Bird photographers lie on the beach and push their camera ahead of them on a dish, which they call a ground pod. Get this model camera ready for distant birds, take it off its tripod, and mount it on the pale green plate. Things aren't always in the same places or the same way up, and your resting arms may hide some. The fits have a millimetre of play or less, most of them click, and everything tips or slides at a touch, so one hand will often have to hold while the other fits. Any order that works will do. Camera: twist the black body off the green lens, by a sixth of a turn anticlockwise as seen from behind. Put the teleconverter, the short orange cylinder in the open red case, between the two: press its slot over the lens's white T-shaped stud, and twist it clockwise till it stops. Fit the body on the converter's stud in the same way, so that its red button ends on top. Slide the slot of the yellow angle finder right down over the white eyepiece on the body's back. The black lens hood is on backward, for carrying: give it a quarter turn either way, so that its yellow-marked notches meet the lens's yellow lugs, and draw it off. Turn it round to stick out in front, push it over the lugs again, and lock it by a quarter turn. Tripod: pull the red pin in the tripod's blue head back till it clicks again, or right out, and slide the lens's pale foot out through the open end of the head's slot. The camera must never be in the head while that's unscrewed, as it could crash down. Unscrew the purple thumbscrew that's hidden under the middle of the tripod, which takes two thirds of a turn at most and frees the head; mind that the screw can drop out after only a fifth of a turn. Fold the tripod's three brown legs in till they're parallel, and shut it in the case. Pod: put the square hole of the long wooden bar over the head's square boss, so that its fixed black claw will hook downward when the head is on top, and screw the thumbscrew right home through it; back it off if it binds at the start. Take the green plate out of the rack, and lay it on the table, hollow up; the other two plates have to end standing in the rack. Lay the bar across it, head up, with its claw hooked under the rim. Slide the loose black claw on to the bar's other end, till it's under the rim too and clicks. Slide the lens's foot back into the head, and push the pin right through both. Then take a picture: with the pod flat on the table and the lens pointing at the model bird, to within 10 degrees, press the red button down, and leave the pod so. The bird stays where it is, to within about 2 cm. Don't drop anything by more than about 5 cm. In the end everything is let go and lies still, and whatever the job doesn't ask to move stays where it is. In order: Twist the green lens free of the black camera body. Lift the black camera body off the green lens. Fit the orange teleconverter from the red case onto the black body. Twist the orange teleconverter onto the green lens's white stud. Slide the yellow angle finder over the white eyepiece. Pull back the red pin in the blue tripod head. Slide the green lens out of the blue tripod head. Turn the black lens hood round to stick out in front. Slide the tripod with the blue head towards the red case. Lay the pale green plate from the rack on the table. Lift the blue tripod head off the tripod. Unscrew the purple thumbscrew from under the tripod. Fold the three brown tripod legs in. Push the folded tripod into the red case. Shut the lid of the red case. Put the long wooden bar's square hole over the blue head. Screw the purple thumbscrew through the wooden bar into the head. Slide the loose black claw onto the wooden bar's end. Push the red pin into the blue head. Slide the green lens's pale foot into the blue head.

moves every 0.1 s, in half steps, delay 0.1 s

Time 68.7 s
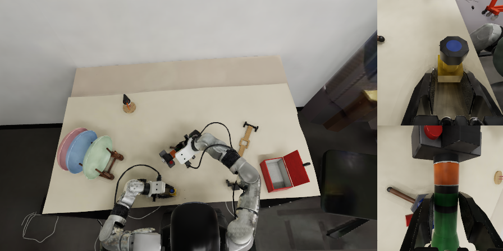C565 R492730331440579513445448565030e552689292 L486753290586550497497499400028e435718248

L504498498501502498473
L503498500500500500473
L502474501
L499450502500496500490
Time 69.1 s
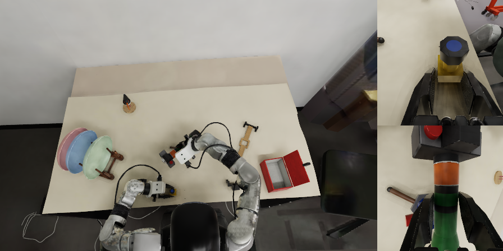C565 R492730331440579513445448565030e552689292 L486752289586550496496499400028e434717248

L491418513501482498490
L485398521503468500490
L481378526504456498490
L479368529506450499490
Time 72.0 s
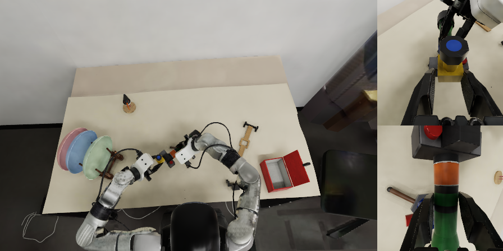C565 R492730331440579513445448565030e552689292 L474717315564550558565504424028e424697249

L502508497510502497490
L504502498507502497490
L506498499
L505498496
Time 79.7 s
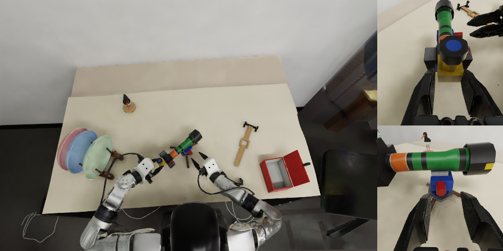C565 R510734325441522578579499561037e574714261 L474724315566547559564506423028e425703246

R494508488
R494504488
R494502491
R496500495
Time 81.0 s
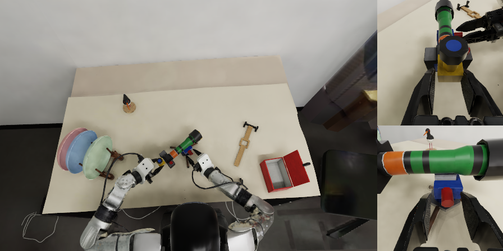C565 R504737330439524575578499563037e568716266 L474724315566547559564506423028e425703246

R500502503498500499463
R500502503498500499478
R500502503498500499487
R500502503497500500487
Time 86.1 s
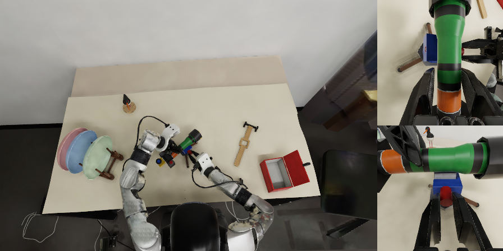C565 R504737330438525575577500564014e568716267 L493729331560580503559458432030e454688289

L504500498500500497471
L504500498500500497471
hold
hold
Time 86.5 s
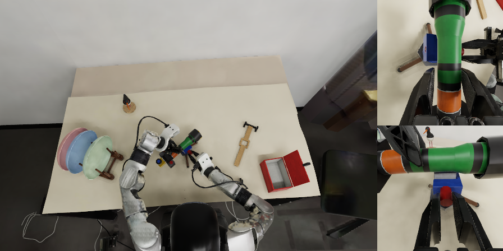C565 R504737330438525575577500564014e568716266 L493729331561579503560457432030e454688289

R506498492
R510498485
R514498480
R514498480
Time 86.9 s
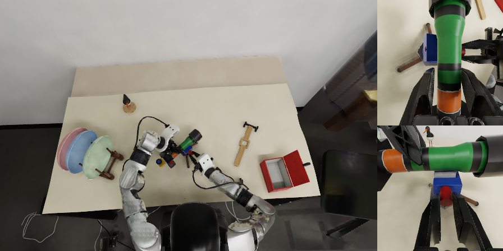C565 R506737329439525575577500563014e570715265 L493729331561579503559457432030e454688289

R514498480
R513498482
R510498485
R508498486
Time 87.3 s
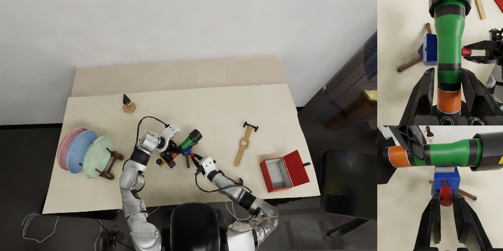C565 R508737326439525575577500563014e572714263 L493729331561579503559457432030e454688289

R510498485
R510498485
R505496489
R502498494
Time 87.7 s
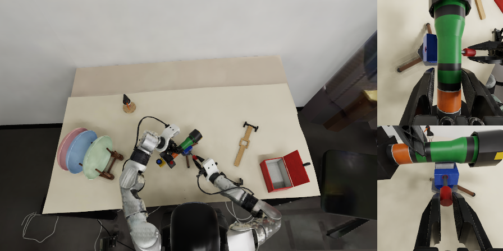C565 R509737324439526575578501563014e573714261 L493729331561579503559457432030e454688289

R500498497
hold
hold
hold
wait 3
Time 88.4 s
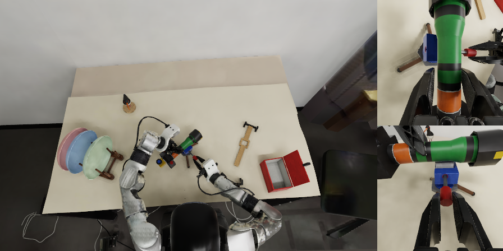C565 R510737324439526575578501563014e574714261 L493729331561579503559457432030e454688289

L492500494
L484500488
L477500484
L474500481
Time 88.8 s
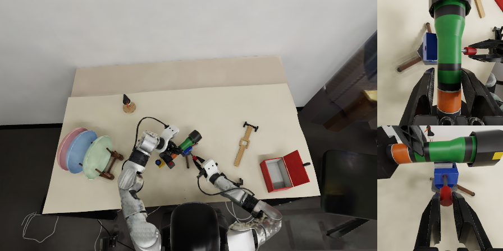C565 R509737323438525575577501564014e574714261 L492729330561579502558457431030e452689288

L476500483
L478498482
L480498486
L489498492
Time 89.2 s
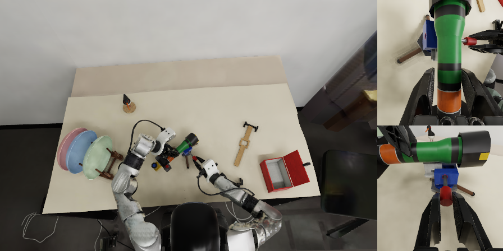C565 R509737323438525574577501564014e574714261 L488729326561579502558457431030e447690286

L489498495
L486498492
L483498490
L484498491
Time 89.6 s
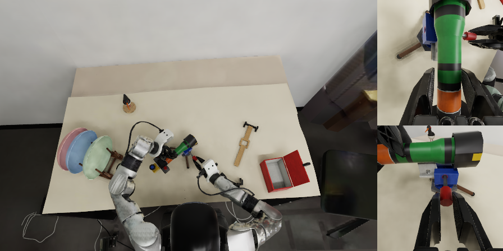C565 R509737323438525575577501564014e574714261 L487730325561579502558457431030e445690285

L489498495
L496494499
L498492503
L498494503
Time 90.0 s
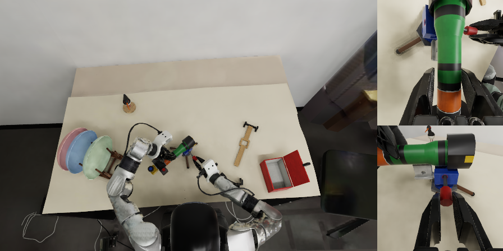C565 R509737323438525575577501564014e574714261 L486730324561579501558456432030e444690284

L498494503
L498494503
L499494502
L502496501
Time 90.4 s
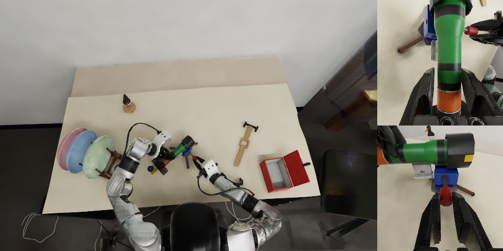C565 R509737323438525575577501563014e574714261 L485730324561579502559456432030e444690284

L502496501
hold
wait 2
L498480499
L497460498
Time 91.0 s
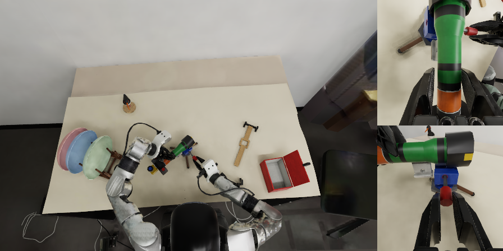C565 R509737323438525575577501563014e574714261 L485729324561579502559456432030e443689284

R500498500500500500517 L499442494508500499490
R500500500500500500517 L501438491513498495490
R500498500502500501513 L511452491535494488490
L523466492552492483490
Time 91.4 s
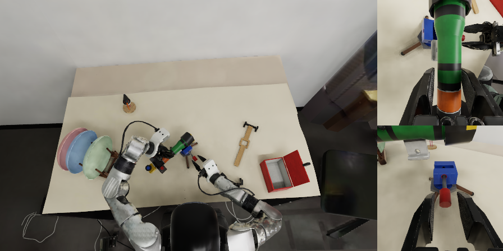C565 R510737324439526575578500563029e574714261 L485720323563577511560462430030e440689280

L529468491565490477490
L538452498575490474490
R515492479 L536446501580488473490
R533484457499500502500 L533446502580488473490e478556428
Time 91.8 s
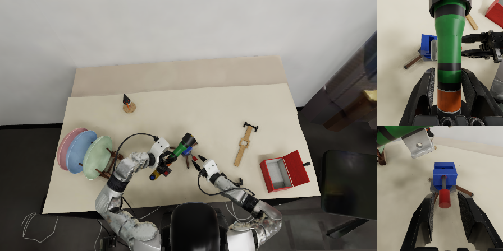C565 R510737323439525575578500563029e575713259 L489720320569561539561480423030e433701270

R526456460496504517540 L530446502582488475490e486556429
R510432475492506531540 L526452501581486476490
R496412495488510545529 L519456504557490482490
R493408503484512550509 L509464504533494492490
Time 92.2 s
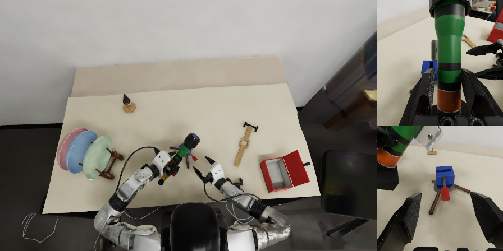C565 R514728318439520576579512560070e579709255 L494715320573530562564501424030e432710259

R490406507482512553500 L501480506514498498490
R491406509482512553500 L502492501506498499490
R491404509482512553500 L503494500
R491406506482512553500 L503496500
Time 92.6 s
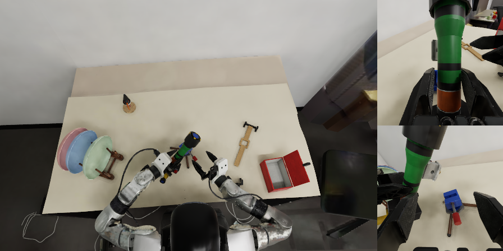C565 R512712320441508580575541551071e579709257 L494713320572527564565504424030e432711258

R491408506482510553500
R493410507482510553500
R497442505487506535500
R499476502491504516500
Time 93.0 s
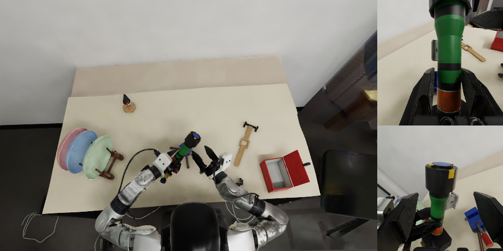C565 R511696321445498583562566543071e576710260 L494712320572526564566505425030e432711258

Re495508497
Re495508497
hold
R500506497
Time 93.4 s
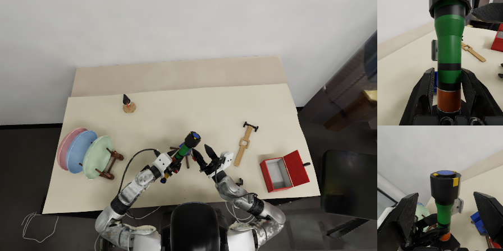C565 R511695321446498584562567541071e575712261 L494712320572526565566505425030e432712258

R500504497
R498504499
hold
hold
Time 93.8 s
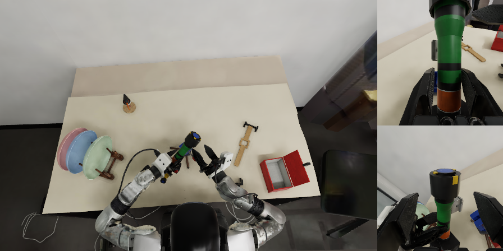C565 R511696321446499584562567541071e575712261 L494712320572526565566505425030e432712258

hold
hold
R488500521502494501500
R477500535502490501500
R473502538502490501500
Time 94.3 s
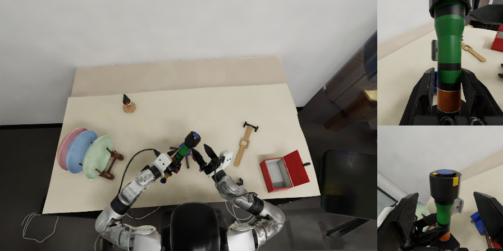C565 R509695324444497583561567543071e574712263 L494712320572526565566505425030e432712258

R475506531497494500500
R479504527
R481502523498496499500
R486504520
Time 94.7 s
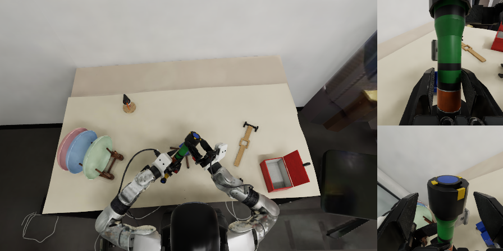C565 R505696329442498581559567544071e571712268 L494712320572526565566505425030e432712258

R492502511
R495500504
R496498499502498501460
R496496499502498501460
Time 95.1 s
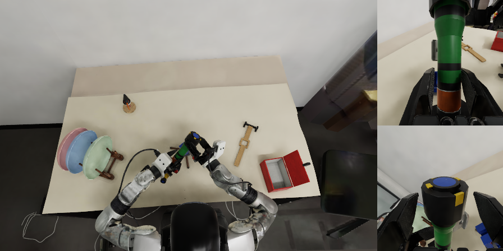C565 R505696330441499581559567544058e570712269 L494712320572526565566505425030e432712258

R497496500502498501460
R499498502500500500460
R500496500502500501460
R500496500502500501460
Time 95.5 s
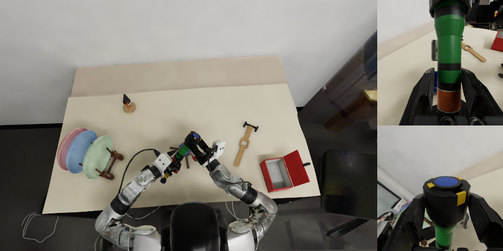C565 R504696330441499580559567545050e570712269 L494712320572526565566505425030e432711258

R498496499510488507490 L500500500492512494490
R498496499516478512490 L501502498485524490490
R500498497522470518490 L500502500479530485490
R498496496523468519490e495514489 L500500497478532482490
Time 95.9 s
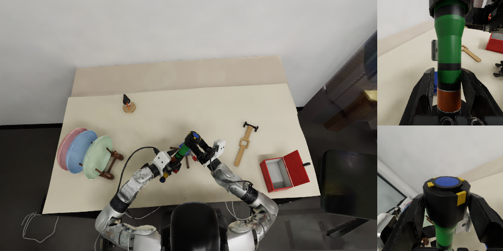C565 R504696330433489574550567555050e570712268 L494712321579526556558497419030e432711259

R498496496523468519490 L501500496476532483490
R500496497523468516490 L501500498474532481490
R500498497523468516490 L502502497474532481490
R500498497523468516490 L502502497474532481490
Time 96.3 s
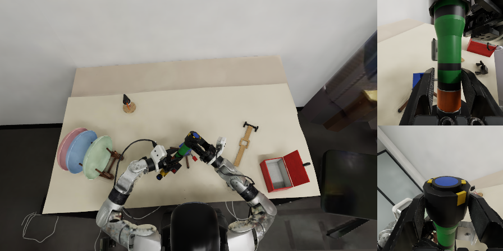C565 R504695330423472557530563571050e569714268 L495712321590523537541481411030e434709264

R499498494524468517490 L501502496474532481490
R499500494524468517490 L502502494474534481490
R497500493523468516490 L499504494474534481490
R499502494523468516490 L499504494473534483490
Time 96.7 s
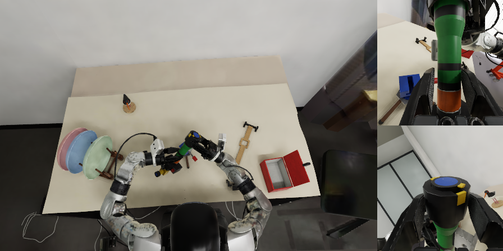C565 R504695330418456537509555583050e565714272 L495712320597517517522466409030e436708269

R499502494515478510490e471504521 L499502494481522489490
R498504496507490505490 L498504496488510496490
R500496497 L499500494494504498490
R504490501
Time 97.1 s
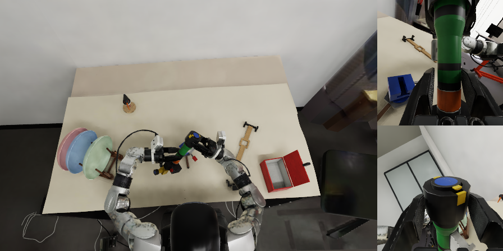C565 R504695329418450527499550587050e561715275 L495712320599513507512459410030e439708273

R507486505
R510482507
R508484506
R507484505
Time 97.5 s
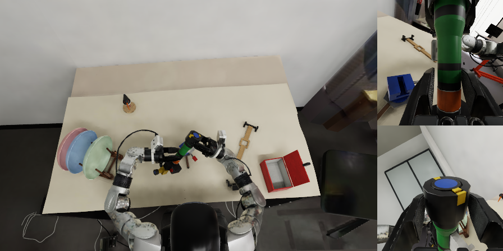C565 R504695330417451526498550587050e562714275 L495712320599513507512458410030e439707273

R505486503
R505486503
R503490502
R502490501
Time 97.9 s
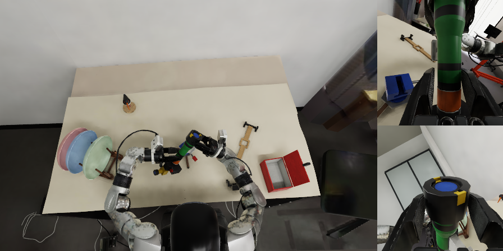C565 R505694330417451526498550587050e562714276 L495712320599513506511457410030e439707273

R502492501
R500494500
hold
hold
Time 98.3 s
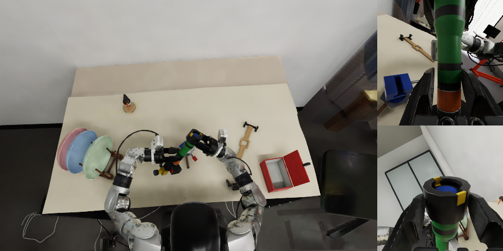C565 R505693330418450527498549587050e562713276 L495712319599513505510457410030e439707273

hold
R509490504500498500490
R519482508
R524472515
R526468519
R527466521
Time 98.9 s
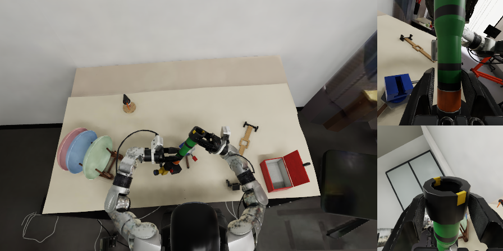C565 R508688333417450526498549587050e563710277 L495712319599513506511457410030e439707273

R527464521
R529478518513520489490 L502500501504496505490
R530490516529544479490 L505502503509492511490
R530496514542560468490e518520471 L507502505511488515490
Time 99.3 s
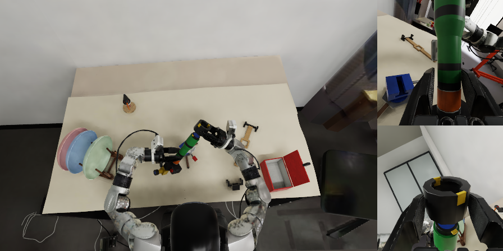C565 R513684336418452531509543590050e565708278 L495712320598515508514460410030e438707273

R528492512545560464490e515518472 L508502503510488517490
R530490514546560459490 L507504505510488517490
R530492514544558455490 L507504505508488516490
R529500511542556451490 L507504505508488516490
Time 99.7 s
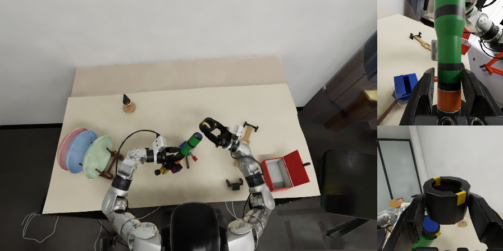C565 R518682338422460548547513587050e569709273 L497712321596524516523467409030e437706272

R526506509540554450490 L507504505510488517490
R521510508538550446490 L507502505510488517490
R518512506535548444490 L507502505510486517490
R519516508533544440490 L505502506510486517490
